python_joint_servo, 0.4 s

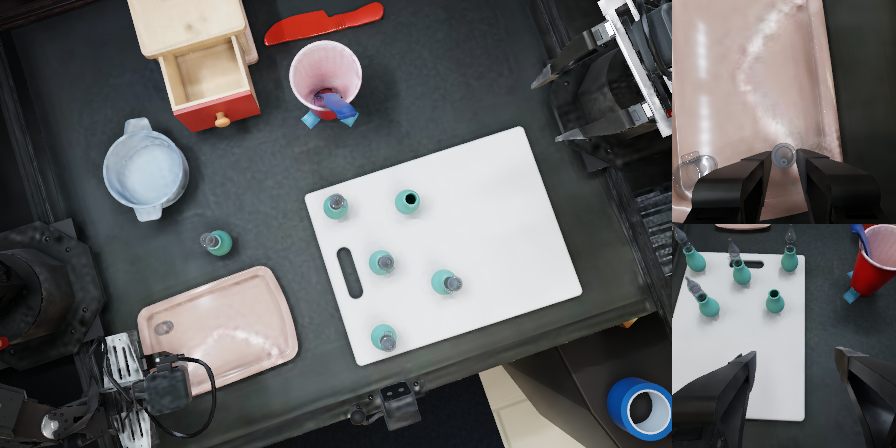R joints 6 -68 59 -2 49 2, -15 -263 220, -5 76 -65, 100 7 0, 61. L joints -62 -11 62 38 31 -89, -173 297 18, -3 -38 -92, -100 8 0, 19. Camera -106 25 753, 8 -3 -100, -32 -95 0
right.servo_j([0.103, -1.190, 1.031, -0.028, 0.859, 0.039])
right.gripper.move(0.061)
left.servo_j([-1.077, -0.198, 1.087, 0.667, 0.544, -1.558])
left.gripper.move(0.019)

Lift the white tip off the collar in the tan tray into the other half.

left.servo_j([-1.079, -0.206, 1.101, 0.667, 0.542, -1.560])
left.gripper.move(0.011)
